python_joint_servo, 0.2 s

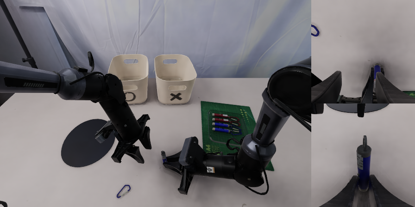R joints 28 123 -19 -40 -67 -5, 221 -43 22, 31 81 -50, 93 -37 -1, 12. L joints -33 107 -63 -32 57 -81, 223 37 83, -23 -37 -90, 91 -41 -6, 43. Camera -9 1 493, 74 -1 -68, -1 -100 0
right.servo_j([0.483, 2.139, -0.329, -0.703, -1.173, -0.080])
right.gripper.move(0.012)
left.servo_j([-0.581, 1.871, -1.096, -0.563, 0.987, -1.407])
left.gripper.move(0.043)

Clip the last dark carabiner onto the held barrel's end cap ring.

right.servo_j([0.490, 2.122, -0.335, -0.716, -1.125, -0.057])
right.gripper.move(0.000)
left.servo_j([-0.696, 1.792, -0.975, -0.369, 0.899, -1.498])
left.gripper.move(0.059)
